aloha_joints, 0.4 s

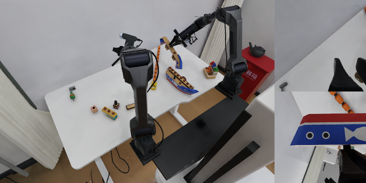R joints -17 123 -76 64 61 30, 438 -266 225, 30 72 -63, -94 10 -33, 12. L joints -23 98 -61 47 3 -25, 441 106 321, 73 -32 -61, -58 -76 -29, 32. Camera -257 508 932, 53 -37 -77, -57 -82 0
[-0.395, 1.714, -1.070, 0.824, 0.046, -0.441, 0.26, -0.297, 2.142, -1.333, 1.112, 1.070, 0.518, 0.10]

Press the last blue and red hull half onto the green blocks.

[-0.395, 1.714, -1.070, 0.824, 0.046, -0.441, 0.26, -0.425, 2.023, -1.201, 1.010, 1.185, 0.423, 0.00]
